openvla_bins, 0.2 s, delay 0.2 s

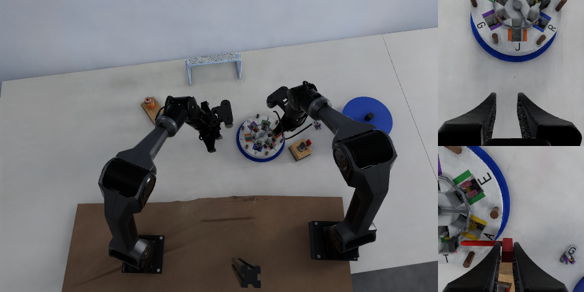R 235 -66 999, 1 31 95, 78 -59 18, 11. L -4 -43 976, 40 25 88, 14 93 -33, 24. Camera 991, -1 -33 -95

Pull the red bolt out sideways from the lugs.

128 128 128 128 128 128 0 128 128 128 128 128 128 61
